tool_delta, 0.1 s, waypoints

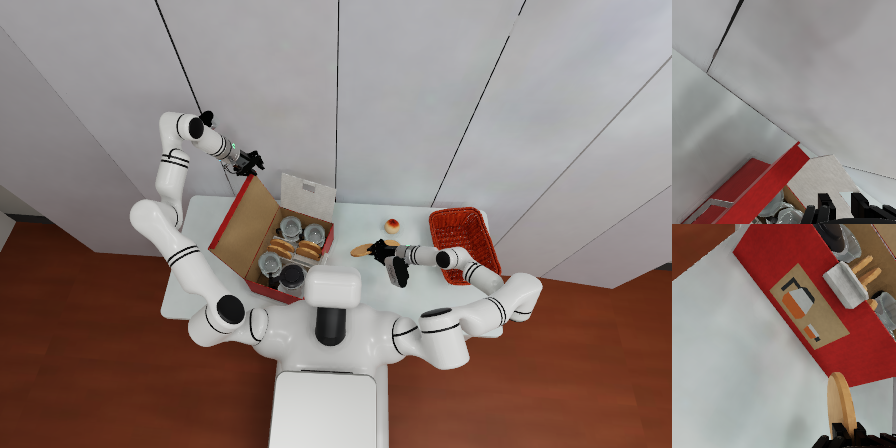R 128 1227 525, -61 71 37, -31 -63 71, 7. L -234 964 681, 32 90 29, 78 -42 47, 22. Camera 1355, 1 89 46, 100 -1 0

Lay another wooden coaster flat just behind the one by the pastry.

R495470496492499491493 L500500500500500500501
